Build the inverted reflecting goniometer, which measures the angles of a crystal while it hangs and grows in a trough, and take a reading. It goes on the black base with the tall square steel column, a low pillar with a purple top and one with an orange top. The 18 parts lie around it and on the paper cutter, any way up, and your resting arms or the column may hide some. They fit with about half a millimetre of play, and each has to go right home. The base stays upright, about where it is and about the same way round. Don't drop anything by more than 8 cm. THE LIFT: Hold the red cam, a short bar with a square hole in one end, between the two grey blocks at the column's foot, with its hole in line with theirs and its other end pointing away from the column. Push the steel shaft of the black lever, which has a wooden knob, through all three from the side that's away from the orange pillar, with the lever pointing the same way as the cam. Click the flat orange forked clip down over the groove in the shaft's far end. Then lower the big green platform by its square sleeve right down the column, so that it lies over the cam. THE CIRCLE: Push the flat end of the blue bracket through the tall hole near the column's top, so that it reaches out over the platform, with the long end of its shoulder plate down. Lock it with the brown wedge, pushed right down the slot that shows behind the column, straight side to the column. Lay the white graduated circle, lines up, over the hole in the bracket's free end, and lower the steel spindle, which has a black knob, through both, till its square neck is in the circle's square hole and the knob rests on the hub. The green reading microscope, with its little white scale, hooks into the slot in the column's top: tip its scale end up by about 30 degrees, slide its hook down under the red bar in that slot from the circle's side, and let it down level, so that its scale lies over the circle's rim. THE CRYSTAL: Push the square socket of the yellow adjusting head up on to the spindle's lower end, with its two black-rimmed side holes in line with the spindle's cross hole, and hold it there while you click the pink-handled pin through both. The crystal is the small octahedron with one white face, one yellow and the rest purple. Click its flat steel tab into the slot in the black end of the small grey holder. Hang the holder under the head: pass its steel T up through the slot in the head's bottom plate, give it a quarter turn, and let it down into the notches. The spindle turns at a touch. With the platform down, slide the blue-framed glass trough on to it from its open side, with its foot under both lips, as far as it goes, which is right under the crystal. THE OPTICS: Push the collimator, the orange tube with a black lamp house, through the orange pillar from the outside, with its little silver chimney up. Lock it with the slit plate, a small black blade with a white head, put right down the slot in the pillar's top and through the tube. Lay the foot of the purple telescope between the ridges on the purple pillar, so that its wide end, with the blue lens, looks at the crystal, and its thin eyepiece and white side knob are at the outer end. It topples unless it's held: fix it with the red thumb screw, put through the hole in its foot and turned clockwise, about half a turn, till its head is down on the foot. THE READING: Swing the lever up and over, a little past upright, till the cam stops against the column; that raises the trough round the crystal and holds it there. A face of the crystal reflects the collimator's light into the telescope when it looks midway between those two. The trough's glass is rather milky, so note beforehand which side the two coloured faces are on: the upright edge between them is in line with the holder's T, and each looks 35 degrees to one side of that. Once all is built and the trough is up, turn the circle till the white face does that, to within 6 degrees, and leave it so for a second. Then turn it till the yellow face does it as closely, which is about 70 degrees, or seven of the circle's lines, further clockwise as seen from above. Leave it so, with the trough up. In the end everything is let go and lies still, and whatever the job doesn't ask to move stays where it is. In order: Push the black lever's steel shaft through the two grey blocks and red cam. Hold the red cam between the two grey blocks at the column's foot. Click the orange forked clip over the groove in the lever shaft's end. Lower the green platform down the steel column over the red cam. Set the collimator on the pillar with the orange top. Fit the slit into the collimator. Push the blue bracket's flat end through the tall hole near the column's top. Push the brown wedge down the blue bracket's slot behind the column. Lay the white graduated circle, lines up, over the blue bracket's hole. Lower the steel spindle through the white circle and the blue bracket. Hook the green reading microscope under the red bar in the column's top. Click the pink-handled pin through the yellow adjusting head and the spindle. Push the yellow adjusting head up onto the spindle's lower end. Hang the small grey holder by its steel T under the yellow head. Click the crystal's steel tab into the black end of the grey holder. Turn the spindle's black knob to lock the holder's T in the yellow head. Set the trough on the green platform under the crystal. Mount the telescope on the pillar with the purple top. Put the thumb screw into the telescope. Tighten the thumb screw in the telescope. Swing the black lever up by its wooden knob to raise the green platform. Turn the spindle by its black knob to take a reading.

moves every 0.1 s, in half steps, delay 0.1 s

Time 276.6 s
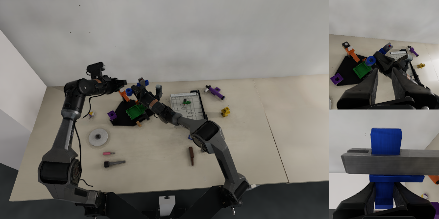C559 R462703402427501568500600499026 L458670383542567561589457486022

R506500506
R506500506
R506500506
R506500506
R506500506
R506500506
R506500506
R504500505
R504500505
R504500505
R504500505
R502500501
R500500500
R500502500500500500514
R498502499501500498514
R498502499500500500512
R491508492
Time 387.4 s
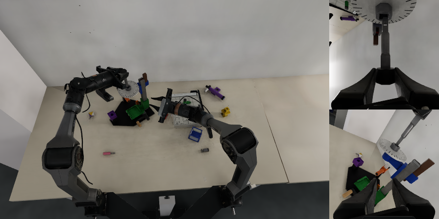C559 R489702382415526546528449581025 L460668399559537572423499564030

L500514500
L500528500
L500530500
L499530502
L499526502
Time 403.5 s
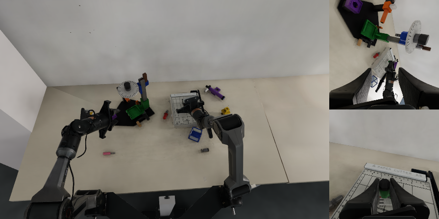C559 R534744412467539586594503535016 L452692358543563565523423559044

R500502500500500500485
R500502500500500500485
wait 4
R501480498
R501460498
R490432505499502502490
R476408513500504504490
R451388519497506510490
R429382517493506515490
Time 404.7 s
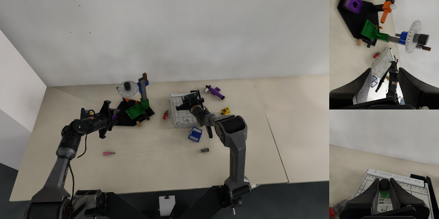C559 R530734413467541585594504534016 L452692358543563565523423559044

R415384505490502520490
R411388493488500521490
R409392477486494522490
R407394469485492524490
R407396460484488526490
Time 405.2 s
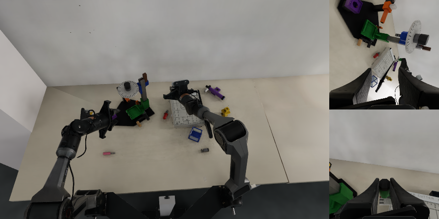C559 R511714413460544580592520535016 L452692358543563565523423559044

R410396452486484527490
R410396443485486524490
R443424459491486518490
R445422455493482519490
R437416445492478521490
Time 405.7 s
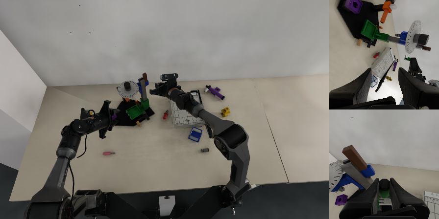C559 R494699404448546572585535539016 L452692358543563565523423559044

R427400432493474524490
R446416446496482518490
R473444467501488510490
R492470486501496505490
R501478494
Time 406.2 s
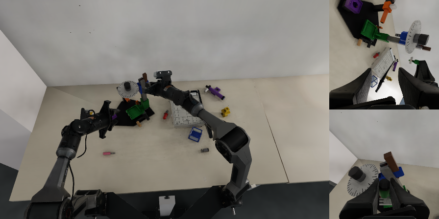C559 R484689397436543564576545546016 L452692358543563565523423559044

R503478495
R503480495
R503478495
R503478495
R503478495
R503478495
R503478495
R503478495
R503478495
R502482497
R502484497
R502484497
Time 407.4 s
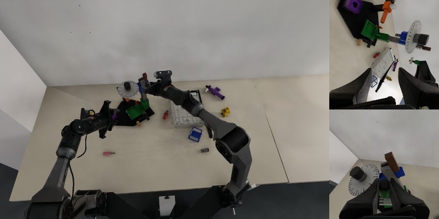C559 R484689396436543564576545546016 L452692358543563565523423559044

R502484497
R502484497
R502484497
R502486497
R502488497
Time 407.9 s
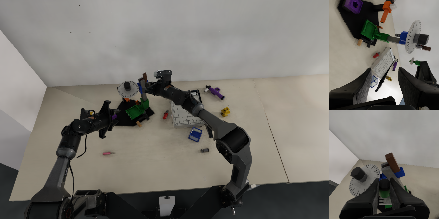C559 R484688396436542564576545546016 L452692358543563565523423559044

R501488498
R501490498
R501490498
R501490498
R501490498
R501490498
R501490498
R501490498
R501490498
R502488497
R502484497
R501486498
R501488498
R503492499
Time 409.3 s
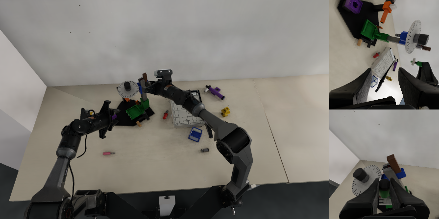C559 R484686396435542564576546547016 L452692358543563565523423559044

R503494499
R502498501
R502500501
R502502501
R501504503
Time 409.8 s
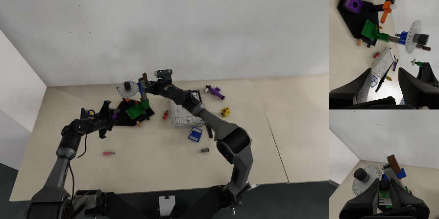C559 R484686396435542564575546547016 L452692358543563565523423559044

R501504503
R501504503
R503504502
R502504504
R502504504
R502504504
R502504504
R502504504
R502504504
R502504504
R502504504
R502504504
R503504502
R491468499504498505490
R480432495511496509490
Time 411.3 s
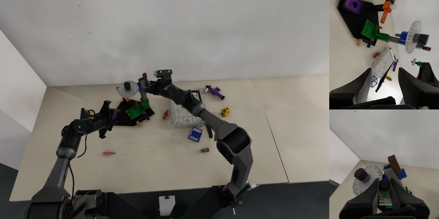C559 R484685396435541564575546548017 L452692358543563565523423559044

R464404497512494514490
R454396498512494514490
R446434512505494510490
R445482525500496504490
R452518532494498499490
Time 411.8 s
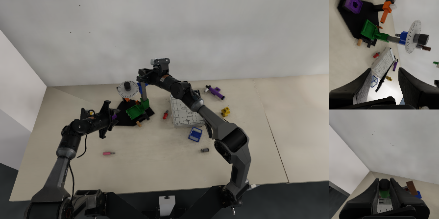C559 R476666399430527566569549553017 L452692358543563565523423559044

R463540529490500497490
R473540521492502498490
R479534515495502497490
R483528513
R485522510497500498490
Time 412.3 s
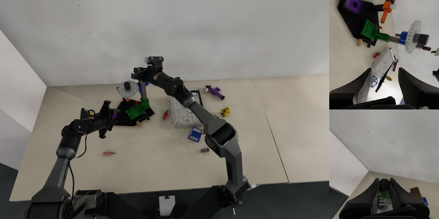C559 R472672404431531565570550550017 L452692358543563565523423559044

R486520508
R488520509495500497490
R487522511
R488522509
R492518505
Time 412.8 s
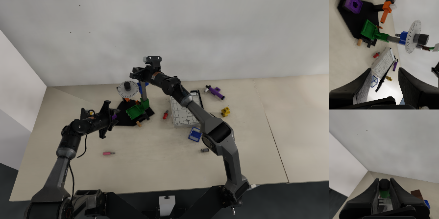C559 R470674406431532565570551549017 L452692358543563565523423559044

R495514501
R496512500
R496510500
R496510500
R496510500
R496510500
R496510500
R496508500
R497506498
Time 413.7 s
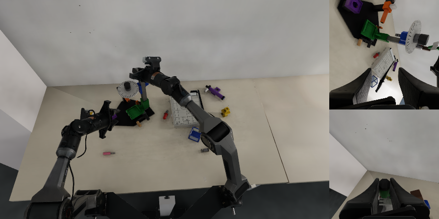C559 R470675407432533565571551549017 L452692358543563565523423559044

R497504498
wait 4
R497504498
R495506497
R497512498
R498516499
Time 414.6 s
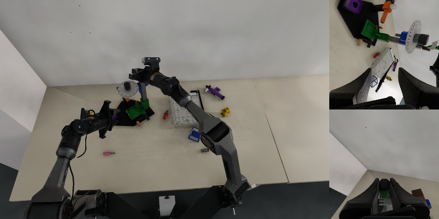C559 R469676406431534564571551549017 L452692358543563565523423559044

R502518501
R502512501
hold
hold
R502496501
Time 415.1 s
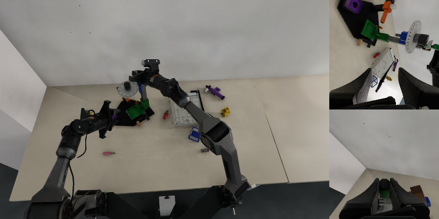C559 R469679406432534564571550549017 L452692358543563565523423559044

hold
hold
hold
R503502499
R504504498499502502490
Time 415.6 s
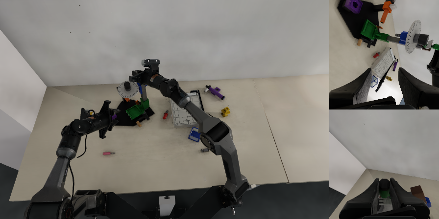C559 R469679406432534564571550549017 L452692358543563565523423559044

R503502499
hold
R500504500
R499504502
R500504500
R501506498
R502506497
R505506496
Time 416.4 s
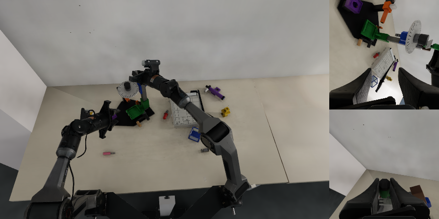C559 R469679406432533565571551549017 L452692358543563565523423559044

R502508497
R500508500
R500510500
R499510502
R500510500
R500512500
R500516500
R500520500
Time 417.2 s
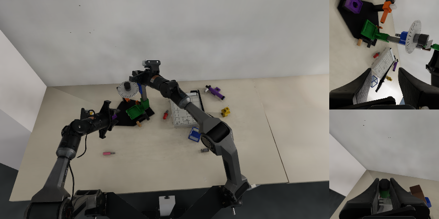C559 R469679406432532565571551549017 L452692358543563565523423559044

R500520500
R501520498
R501520498
R501520498
R501520498
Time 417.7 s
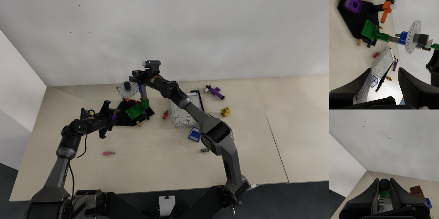C559 R469679406432531566571551549017 L452692358543563565523423559044

R501520498
R501520498
R501520498
R501520498
R501520498
R501520498
R501520498
R501520498
R499512497
R498506496
R499506495
R499506495
R498506492
R498508492
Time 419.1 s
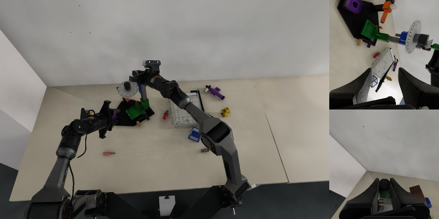C559 R469679406432532566571551548017 L452692358543563565523423559044

R500508493
R501508491
R498510492
R497512493
R496510495
R495510497
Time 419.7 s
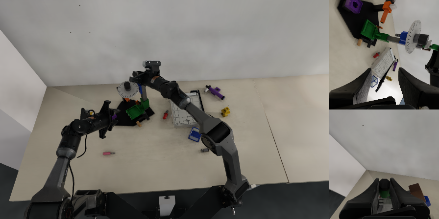C559 R469680406432532566571551548017 L452692358543563565523423559044

R495510497
R495508497
R495508497
R495508497
R495508497
R495508497
R497506498
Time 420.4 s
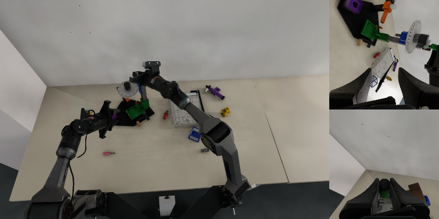C559 R469681406432533566571551548017 L452692358543563565523423559044

R498502496
R498500496
R498500496
hold
R498500496
R498500496
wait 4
R497506498
R497512498
R497516498
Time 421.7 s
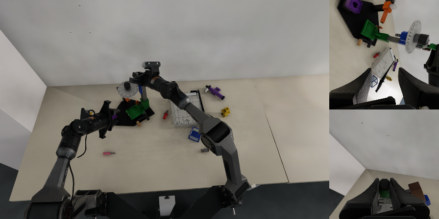C559 R469682406432533565571551549017 L452692358543563565523423559044

R497516498
R498512499
R498508499
R500504500
R500504500
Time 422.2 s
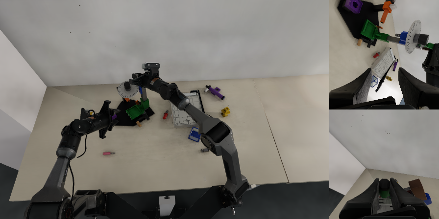C559 R469683406432533565571551549017 L452692358543563565523423559044

R500504500
R500504500
R500504500
R500504500
R500504500
R500504500
R500504500
R500504500
R500504500
R504506505
R508508507
R509508508
R513510510
R517514515
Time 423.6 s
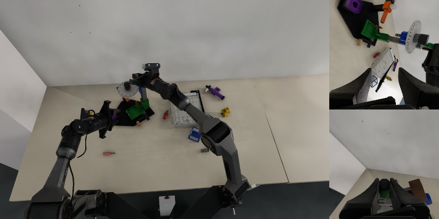C559 R469683405431532565570551549017 L452692358543563565523423559044

R515514514
R513514510
R513514510
R513514510
R512514512
